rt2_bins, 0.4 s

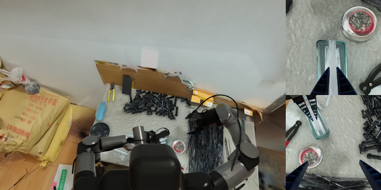R 394 -311 172, 2 59 -81, 100 -4 0, 98. L 326 -127 71, 19 -50 -85, -93 -36 0, 12. Camera -12 15 1313, 49 -3 -87, -4 -100 2

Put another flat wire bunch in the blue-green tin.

0 128 128 128 128 128 128 9 128 127 128 128 128 128 255
